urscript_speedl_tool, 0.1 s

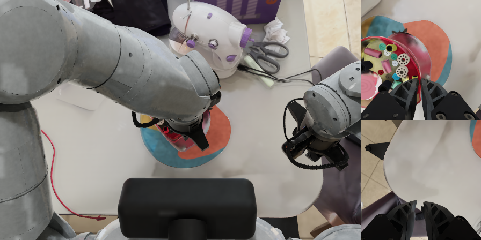R 219 792 256, 0 100 0, -52 0 85, 13. L -31 811 309, -1 100 9, 54 8 -84, 2. Camera 886, -5 92 38, 100 5 0

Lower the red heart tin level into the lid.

speedl(in_tool([0.000, 0.000, 0.000, 0.00, 0.00, 0.00]), a=5) # right
rq_move(209) # right
speedl(in_tool([0.023, 0.019, 0.030, 0.09, 0.01, 0.01]), a=5) # left
rq_move(255) # left
